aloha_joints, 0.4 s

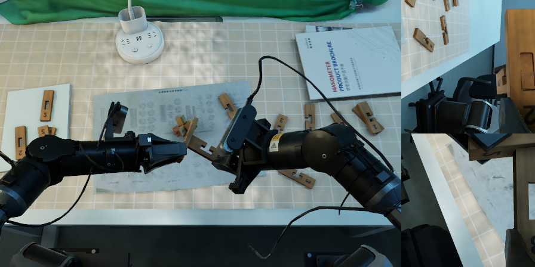R joints 37 70 -56 34 50 -43, 193 -37 227, 16 65 -75, 91 -38 -14, 24. L joints -21 65 -35 -86 56 24, 196 47 246, 19 -93 -31, 2 -31 95, 24. Camera -21 -4 855, 38 1 -92, 2 -100 0
[-0.367, 1.135, -0.618, -1.498, 0.985, 0.425, 0.24, 0.642, 1.227, -0.973, 0.587, 0.879, -0.754, 0.24]

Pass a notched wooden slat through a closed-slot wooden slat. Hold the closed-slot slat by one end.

[-0.368, 1.144, -0.625, -1.502, 0.993, 0.430, 0.00, 0.612, 1.270, -1.020, 0.621, 0.921, -0.848, 0.00]
